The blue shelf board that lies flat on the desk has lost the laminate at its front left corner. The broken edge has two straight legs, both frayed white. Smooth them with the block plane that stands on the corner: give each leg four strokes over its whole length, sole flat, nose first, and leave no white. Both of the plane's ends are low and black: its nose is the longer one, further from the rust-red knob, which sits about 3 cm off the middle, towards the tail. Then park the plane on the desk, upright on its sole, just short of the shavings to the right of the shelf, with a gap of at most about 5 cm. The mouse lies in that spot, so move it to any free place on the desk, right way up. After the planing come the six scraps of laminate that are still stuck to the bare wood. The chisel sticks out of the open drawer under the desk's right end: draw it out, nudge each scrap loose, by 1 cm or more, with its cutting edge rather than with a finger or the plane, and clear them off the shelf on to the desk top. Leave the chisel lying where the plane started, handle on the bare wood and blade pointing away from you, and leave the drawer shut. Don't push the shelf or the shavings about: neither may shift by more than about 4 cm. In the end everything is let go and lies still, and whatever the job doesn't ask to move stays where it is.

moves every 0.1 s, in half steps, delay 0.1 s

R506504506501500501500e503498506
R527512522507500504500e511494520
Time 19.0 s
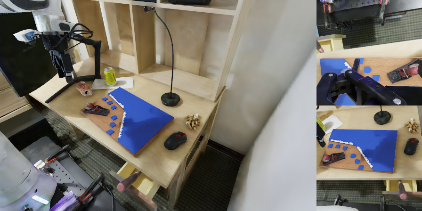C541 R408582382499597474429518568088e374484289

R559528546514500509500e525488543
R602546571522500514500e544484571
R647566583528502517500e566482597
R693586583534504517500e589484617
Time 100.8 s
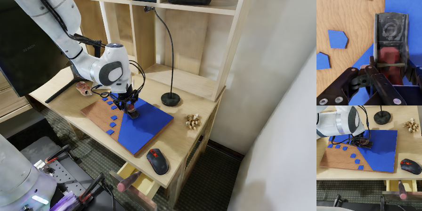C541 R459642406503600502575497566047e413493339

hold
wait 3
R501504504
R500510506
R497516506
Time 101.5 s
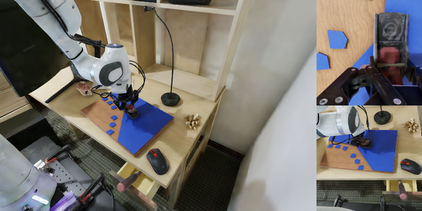C541 R459643406503600502575497566047e413493339

R496520507
R493518510
R491516514
R486512522
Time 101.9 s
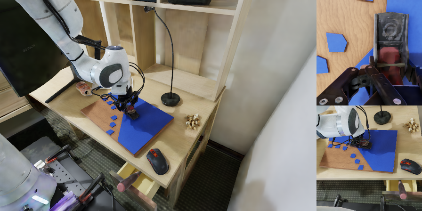C541 R458645407503600502574497567047e414494341

R480508528
R474510531
R471510531
R471510531
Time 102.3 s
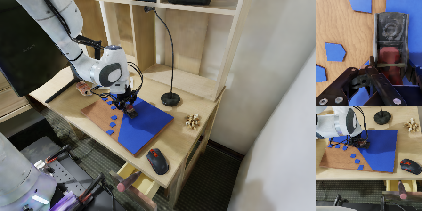C541 R456646411503600502574496568047e413495343

R470510529
R470510529
R471510528
R471510528
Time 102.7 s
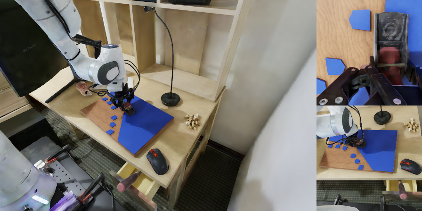C541 R452646415503600503574496568047e412496345

R470510526496504501490
R470510526496504501490
R469510525496504501490
R469510525493506501490
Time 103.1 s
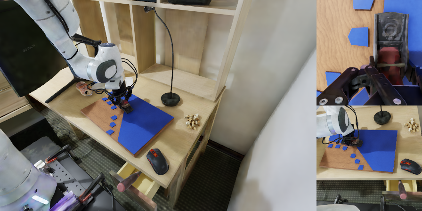C541 R448646421503600504573495568047e411497347

R469510525493506501490
R469510525493504501490
R470510524493504501490
R471510522493504501490
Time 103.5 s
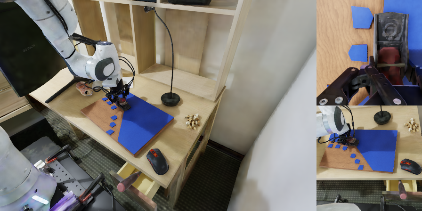C541 R443646426503600504574495567047e409498349

R471510522493504501490
R471512522493504501490
R471512522493504501490
R470512524494504500490
